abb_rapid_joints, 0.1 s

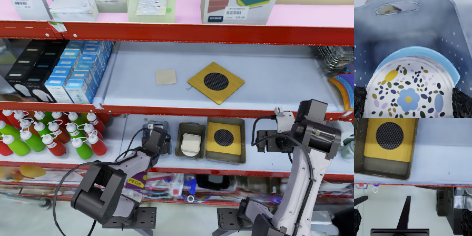R joints -22 64 91 -93 -10 -20, 192 -275 310, 42 1 -91, -1 -100 -2, 94. L joints -24 80 30 0 -18 -17, 322 139 65, 69 1 -73, -1 -100 -3, 78. Camera -134 39 930, 56 1 -83, 1 -100 0
T_ROB_R: MoveAbsJ [-22.5,64.5,90.9,-93.1,-9.7,-19.9], vmax, fine, tool0;
T_ROB_R: g_MoveTo 94.0;
T_ROB_L: MoveAbsJ [-24.2,79.8,30.3,0.0,-17.7,-16.9], vmax, fine, tool0;
T_ROB_L: g_MoveTo 77.8;

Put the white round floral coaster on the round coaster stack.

T_ROB_L: MoveAbsJ [-24.3,81.2,30.9,1.2,-16.4,-16.9], vmax, fine, tool0;
T_ROB_L: g_MoveTo 60.0;
